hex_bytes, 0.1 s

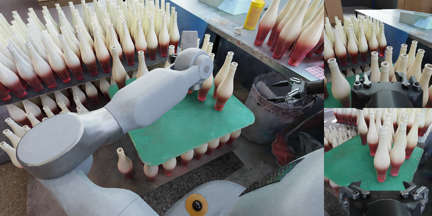R 451 498 546, -69 58 44, 54 0 84, 102. L 77 397 658, -1 44 90, 100 -1 1, 59. Camera 705, 0 74 68, 100 0 0

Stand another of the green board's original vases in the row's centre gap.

8008008008008008000007F28177F980080180A68D
